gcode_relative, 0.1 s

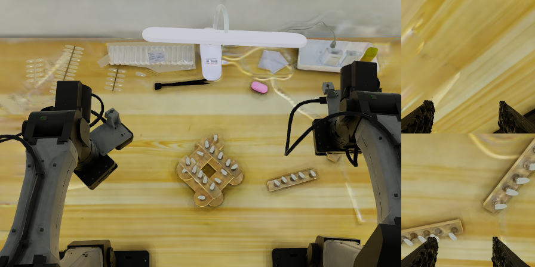R 241 -250 104, 6 0 -100, 3 -100 1, 46. L 196 234 112, -1 0 -100, -71 -71 1, 54. Camera 1 22 967, 30 0 -96, -1 -100 0

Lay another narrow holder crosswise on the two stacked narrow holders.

T1 G91 G1 X3.2 Y-8.3 Z-4.9 A0.2 B0.4 C-2.9 S46.8
T2 G91 G1 X0.0 Y0.0 Z0.0 A0.0 B0.0 C0.0 S54.1
